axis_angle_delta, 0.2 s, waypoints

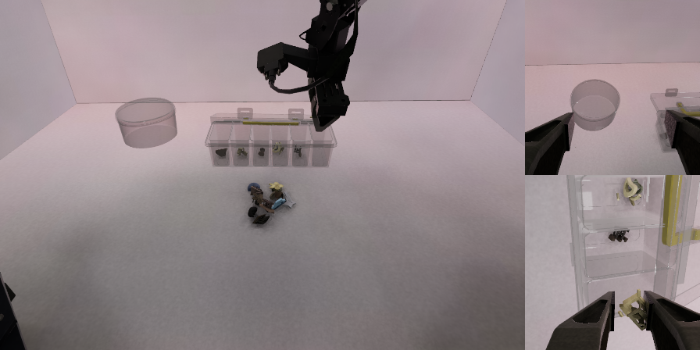R 408 -86 95, 32 1 -95, 95 1 32, 20. L 270 268 335, 90 -12 -42, -9 -99 10, 69. Camera -101 11 337, 81 1 -59, 1 -100 -1

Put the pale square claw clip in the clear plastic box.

right position: 0.8 -0.7 -3.6; rotation: -0.36 0.58 -0.73 1.5; gripper: 1.2
left position: 0.0 0.0 0.0; rotation: 0.93 -0.27 -0.25 0.1
